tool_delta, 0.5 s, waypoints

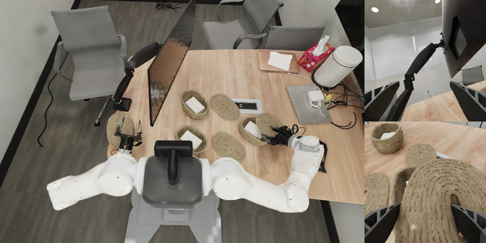R 518 1083 483, -46 65 61, 82 3 58, 70. L -271 998 517, 20 -36 91, 96 26 -11, 79. Camera 1204, 1 89 46, 100 -1 0

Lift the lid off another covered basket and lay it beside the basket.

R444574452467503534486
